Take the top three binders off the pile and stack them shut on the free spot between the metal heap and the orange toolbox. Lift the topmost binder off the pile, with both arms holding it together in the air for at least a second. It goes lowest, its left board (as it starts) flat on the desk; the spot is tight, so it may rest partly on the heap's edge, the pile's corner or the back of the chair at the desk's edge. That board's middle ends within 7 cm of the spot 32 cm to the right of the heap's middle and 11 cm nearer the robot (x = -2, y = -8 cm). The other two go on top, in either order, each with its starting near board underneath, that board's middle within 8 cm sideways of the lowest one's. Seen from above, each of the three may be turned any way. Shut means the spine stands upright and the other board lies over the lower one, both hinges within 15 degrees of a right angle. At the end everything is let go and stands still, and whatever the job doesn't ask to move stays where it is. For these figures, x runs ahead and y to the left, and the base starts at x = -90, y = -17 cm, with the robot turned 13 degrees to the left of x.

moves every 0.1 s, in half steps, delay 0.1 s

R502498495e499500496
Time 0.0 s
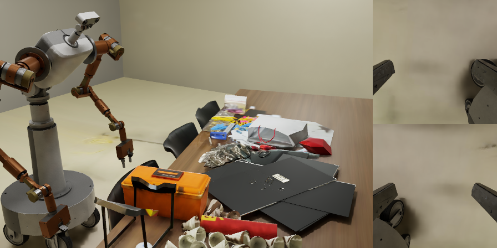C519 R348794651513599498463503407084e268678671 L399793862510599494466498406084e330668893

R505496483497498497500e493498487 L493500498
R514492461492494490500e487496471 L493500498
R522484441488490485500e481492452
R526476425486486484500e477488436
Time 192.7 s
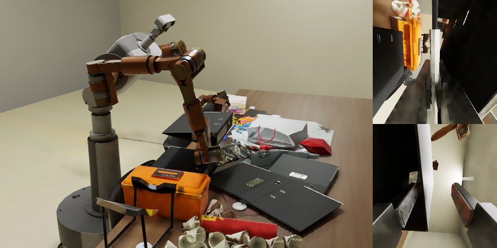C519 R522644642516501599492400502036e498561563 L531659704466501406511401495002e524675849

R497500476
R496500474
R497500471
R497500471
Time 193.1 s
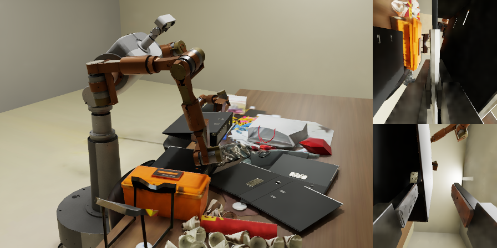C519 R521643638516500599493400501036e497560561 L531659704466501406511401495002e524675849

R497500471
R497500471
R495500472
R497502476499502498512 L491510499
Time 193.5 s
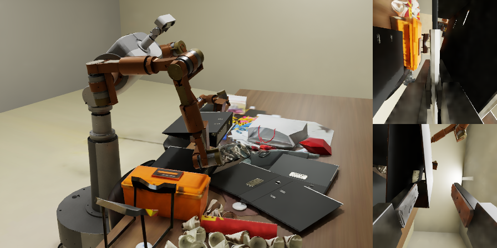C519 R520643632516500599493400501036e495560559 L531659704466501406511401495002e524675849

R498502480499502498512 L483518499501500497499
R498500482 L482522502503502495499
R498500482 L482522502503502495499
R498500482 L481520500503500495499
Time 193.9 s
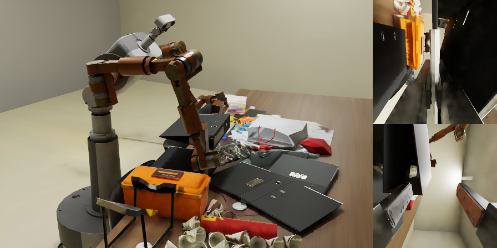C519 R519643628517500599492400502048e494560557 L528662704466503406509401494002e523675849

R498500482 L479520500503500495499
R500502485 L485516500
R500502485498500501512 L485516500501502497499
R499500484500500500512 L484520501503502495499
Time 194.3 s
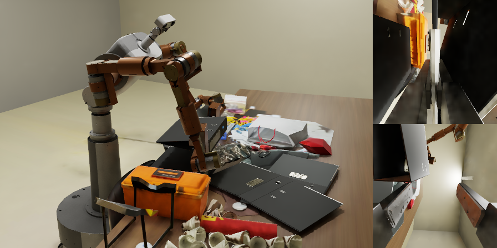C519 R519643624516500599492400502053e492560555 L524666704465505406506400492002e521676851

R498500482 L482522502
R498500482 L481520500501500496499e482508502
R496500482 L479520500503500495499
R496502482 L479522500503502495499
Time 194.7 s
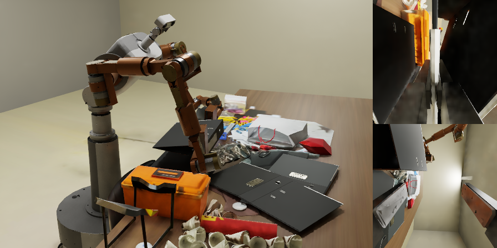C519 R518643621516500599492400501060e491560554 L520671704465508407502400491002e519676851

R500502485 L485516500
R502500493 L485516500501500497499
L484520501503500495499
L480522502503502495499
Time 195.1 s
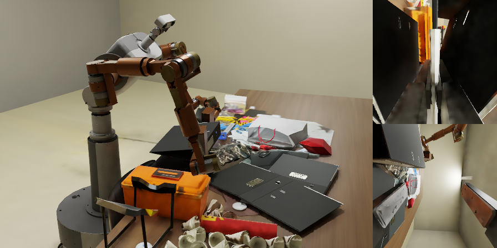C519 R518643618516500599492400501060e491560553 L517674704465510407499401489002e517677852

L482520502501502496499
L481520500501500496499
L481520500503500495499
L485516500
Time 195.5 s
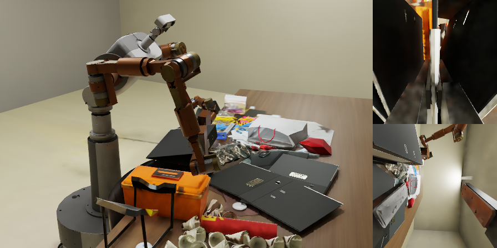C519 R518643618516500599492400501060e491560553 L513679705464513407495401488002e515677853

L490516501501502497499
L489518499
L491516499e482508495
L493514498501500497499e482508497
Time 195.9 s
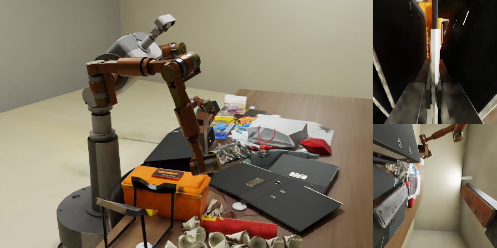C519 R518643618516500599492400501060e491560553 L510682705464514408493401487002e513678853

L491514499
L494514500
L494512500
L494510500
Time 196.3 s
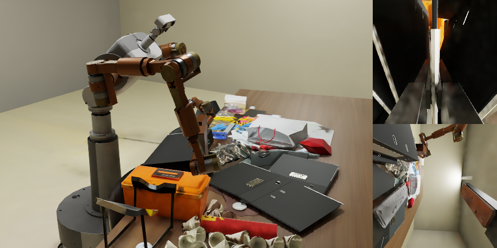C519 R518643618516500599492400501060e491560553 L509685705464515408492401487002e511679852

L497504499501500497499
L499506498
L499508498
L499508498
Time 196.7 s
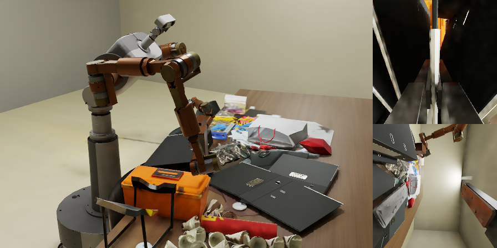C519 R518643618516500599492400501060e491560553 L508687704464516408490401486002e510679852

L499506498
L499506498
L500506500
L500506500
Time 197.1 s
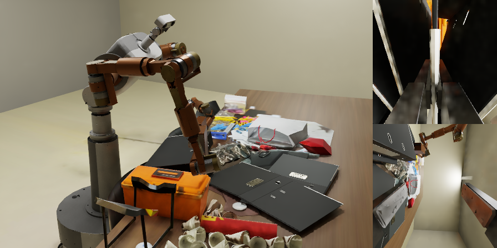C519 R518643618516500599492400501060e491560553 L508688704464516408490401486002e510679852

L499506498
L497506499
L498504501
L500504500
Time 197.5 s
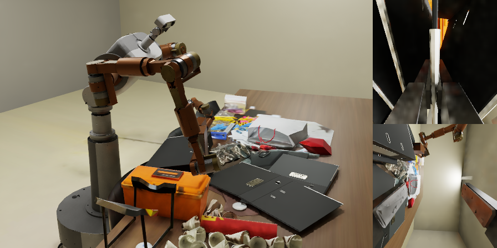C519 R518643618516500599492400501060e491560553 L508689704464516408491401486002e509680852

L499506498
L499506498
L499504498
L500504500
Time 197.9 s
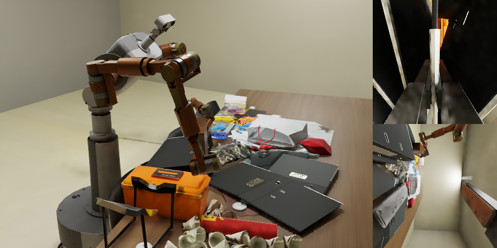C519 R518643618516500599492400501060e491560553 L508690704464516408491401486002e509680851

L500506500
L499504498
hold
hold
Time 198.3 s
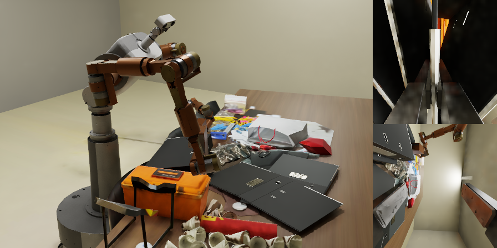C519 R518643618516500599492400501060e491560553 L508691704464516408492401486002e510680851

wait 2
L499504503511504494514
L497508505522510491507
L499508504527512485500
L503504503529510485500
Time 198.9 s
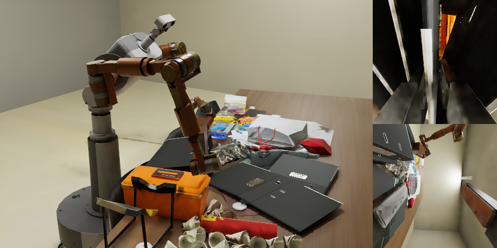C519 R518643618516500599492400501060e491560553 L508692704461527412487404476008e516678850

L503502503528510483509
L501504504526512483508
L506504511525512486500
L512506517525512486500
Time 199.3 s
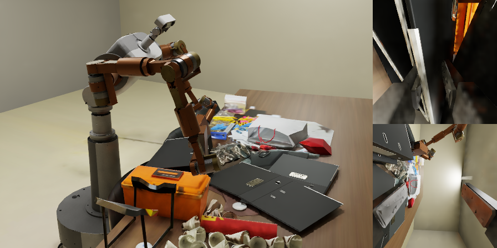C519 R518643618516500599492400501060e491560553 L507693706458550424473413458016e528674844

L515500520516508491500
L517492522506504494500e511494501
L515494522507504496500e505496503
L509496514
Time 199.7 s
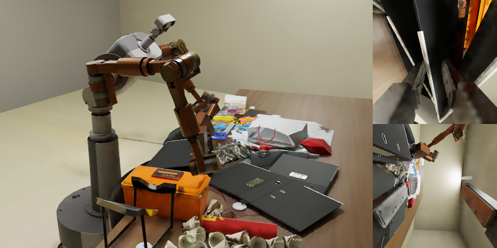C519 R518643618517500599492400501060e490560553 L511692710458560432465420451016e534671841

L508494512498500501508
L512490517497498503508
L513490521497498505500
L515488520495500504500
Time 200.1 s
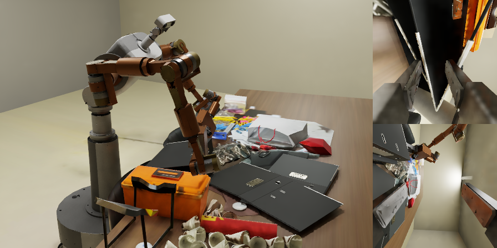C519 R518643618517500599492400501060e490560553 L513690713457559432465419452024e535670843

L512492519
L512492519495498506518e484502524
L514490519492498509518e477504528
L514492519492498509500
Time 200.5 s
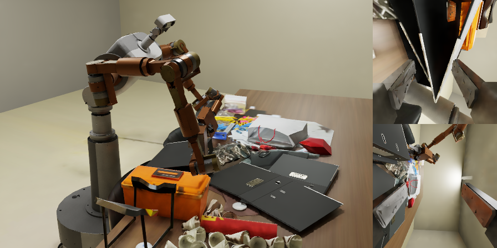C519 R518643618517500599492400501060e490560553 L516687717455554429468416456040e533669849

L512494519492498507500
L512494519494498506500
L511494515494498506500
L508496512495500506500
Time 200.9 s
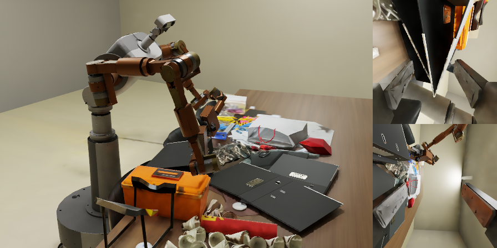C519 R518643618517500599492400501060e490560553 L518685721454548425472412461042e530669854

L508498512497500505518
L507496510495498504518
L507496510
L507498510497500505500
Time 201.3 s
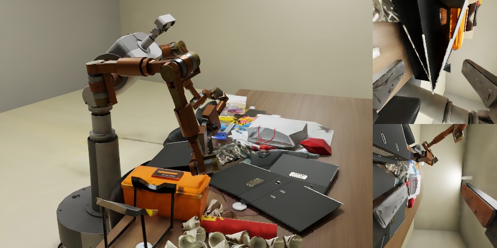C519 R518643618517500599492400501060e490560553 L520684723453544423475410465060e529668858

L505498509e487506504
L504498507497498503500e487508504
L506498505
L504498505499500503500
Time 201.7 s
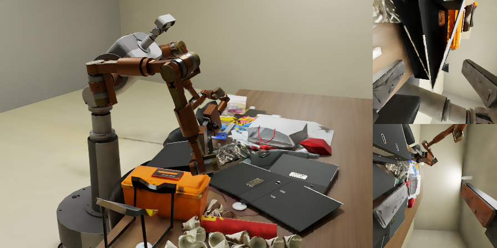C519 R518643618517500599492400501060e490560553 L521683725452541422477409467060e527669859

L504498505499500503500
L504498505499500503500
L504500505
L502500506499500503500
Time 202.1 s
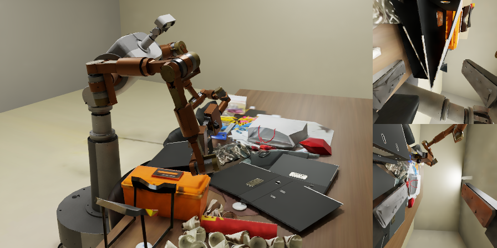C519 R518643618517500599492400501060e490560553 L522683726452539421478408468060e526669860

L502500506
L503500503499498503500
L503498503
L501500504
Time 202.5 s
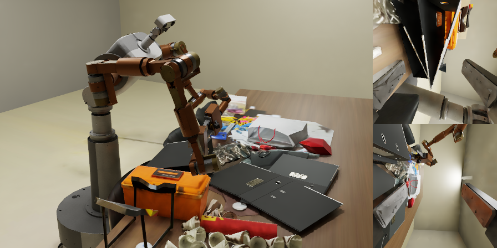C519 R518643618517500599492400501060e490560553 L523682727452537421479407469060e525669861

L501500504499500503500
L503500503
L503500503
L501498504499500503500
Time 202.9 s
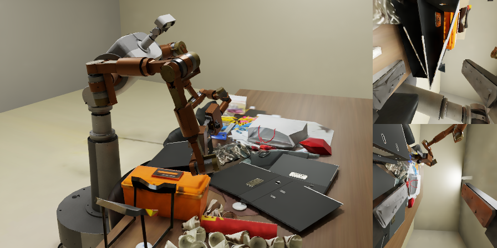C519 R518643618517500599492400501060e490560553 L523682727451536420480407470060e525669861

L501500504e489506499
L503500503
hold
hold
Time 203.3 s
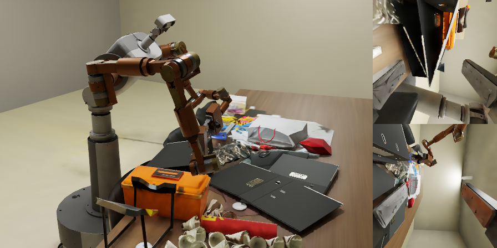C519 R518643618517500599492400501060e490560553 L524682728451535420481406471060e524669862

hold
hold
hold
hold
